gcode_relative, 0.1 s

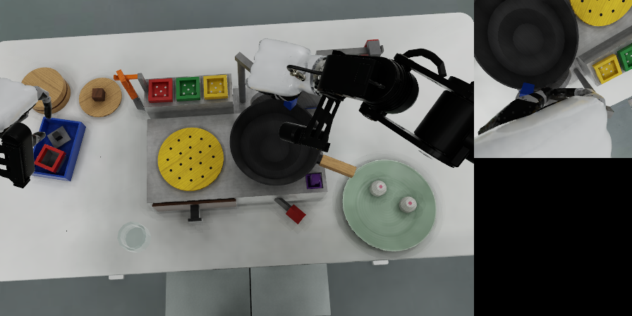R 478 -58 179, 10 2 -99, 50 86 7, 0, tips -1 134 189, -1 159 210, -15 120 159, -37 126 154, -58 132 150. L 430 314 216, 4 -19 -98, 96 -26 8, 24, tips 6 106 200, 7 165 213, 18 115 159, 40 119 155, 62 123 151. Camera 150 -4 866, 30 1 -95, -5 -100 -3

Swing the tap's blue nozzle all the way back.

T1 G91 G1 X9.5 Y-7.9 Z-0.2 A-0.1 B-1.0 C-1.6 S0.0
T2 G91 G1 X0.0 Y0.0 Z0.0 A0.0 B0.0 C0.0 S29.6
